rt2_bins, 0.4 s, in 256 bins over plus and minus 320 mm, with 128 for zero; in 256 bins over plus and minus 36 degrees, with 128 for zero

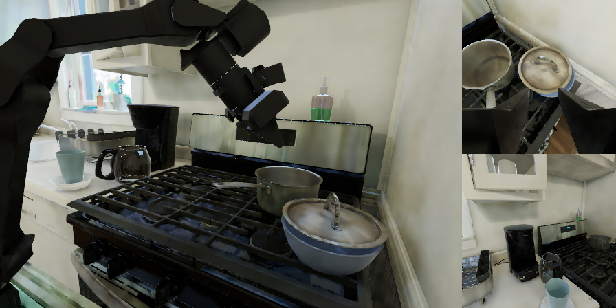R 321 -333 262, 44 -51 -74, -75 -66 0, 38. Camera -74 -462 319, 86 47 -21, 49 -87 4

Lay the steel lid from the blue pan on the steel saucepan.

0 141 116 115 134 98 95 141
